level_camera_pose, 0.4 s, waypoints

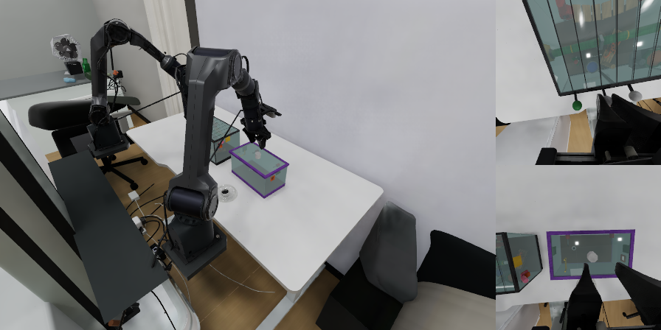R 40 466 738, 17 97 15, 63 1 -77, 47. L -238 505 914, 0 100 0, 54 0 -84, 17. Camera 653, 0 61 79, 100 0 0
R510616435517597515563501423047 L440626478500600500554500416017

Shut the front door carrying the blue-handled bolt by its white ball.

R510616435517597515563501423048 L441626479500600500557500418034
